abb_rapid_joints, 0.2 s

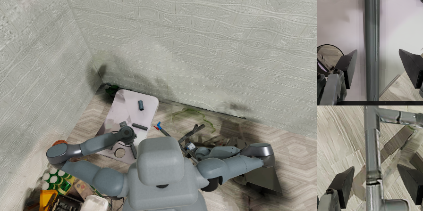R joints -18 17 -76 120 67 -23 30, 276 -238 -110, 36 15 -92, 61 -78 11, 61. L joints -15 -29 65 -130 -149 -1 -81, 356 194 83, 25 7 -97, 30 -95 1, 58. Camera -124 7 1359, 50 -3 -86, -10 -99 -2
T_ROB_R: MoveAbsJ [-17.9,17.5,-76.1,120.3,66.6,-22.8,30.1], vmax, fine, tool0;
T_ROB_R: g_MoveTo 61.3;
T_ROB_L: MoveAbsJ [-15.0,-29.5,65.4,-130.2,-149.0,-1.4,-81.2], vmax, fine, tool0;
T_ROB_L: g_MoveTo 58.4;

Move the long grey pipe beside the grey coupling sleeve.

T_ROB_R: MoveAbsJ [-18.2,17.5,-76.3,120.8,66.4,-22.8,31.1], vmax, fine, tool0;
T_ROB_R: g_MoveTo 62.4;
T_ROB_L: MoveAbsJ [-15.0,-28.4,65.5,-130.4,-148.7,-0.8,-80.8], vmax, fine, tool0;
T_ROB_L: g_MoveTo 58.5;
